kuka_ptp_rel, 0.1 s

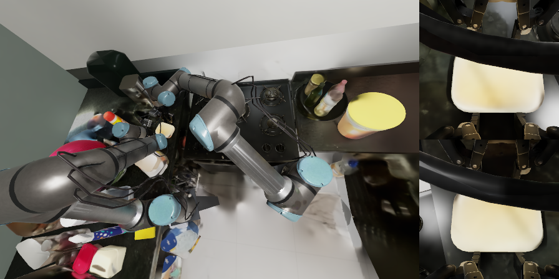R joints 125 -34 52 -103 -75 71, 544 316 122, -22 16 -96, 60 80 0, 47. L joints 89 -78 136 -161 -99 -146, 450 388 123, 21 -17 -96, -59 -80 1, 49. Camera -28 -22 954, 40 10 -91, -23 -95 -20

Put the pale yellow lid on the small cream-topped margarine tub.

R: PTP_REL {A1 0.15, A2 -1.09, A3 -0.84, A4 1.89, A5 0.01, A6 0.15}
R: GRIP(47.6)
L: PTP_REL {A1 0.09, A2 -3.12, A3 -0.83, A4 3.97, A5 -0.02, A6 0.09}
